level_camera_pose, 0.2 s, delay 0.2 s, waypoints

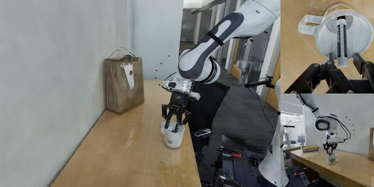R 146 425 678, -22 94 -27, 78 0 -63, 43. Camera 529, 1 36 93, 100 -2 0
R537606419478594473578500437043

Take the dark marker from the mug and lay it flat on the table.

R536606420479594473578500438043
